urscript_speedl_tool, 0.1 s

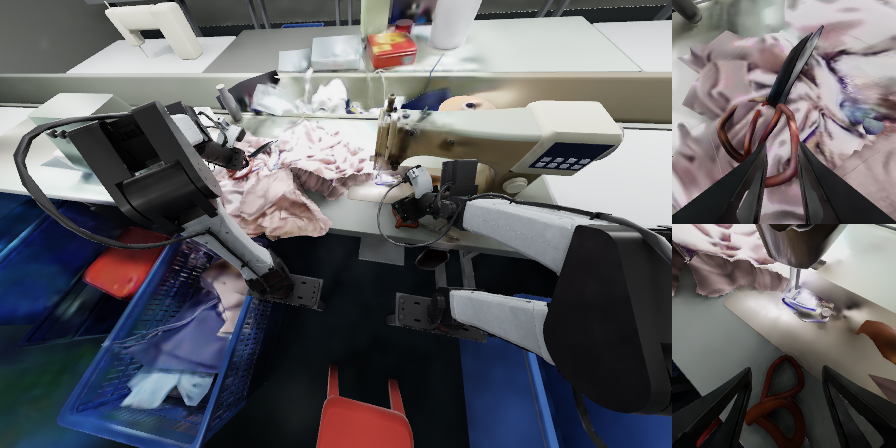R 174 497 339, -35 71 61, 87 1 48, 74. L -364 445 495, 3 83 56, 95 15 -27, 34. Camera 558, -7 88 47, 100 8 0

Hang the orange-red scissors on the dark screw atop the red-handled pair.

speedl(in_tool([-0.001, 0.002, 0.025, -0.21, 0.01, 0.15]), a=5) # right
rq_move(61) # right
speedl(in_tool([-0.005, 0.008, 0.008, -0.04, -0.04, 0.01]), a=5) # left
rq_move(170) # left
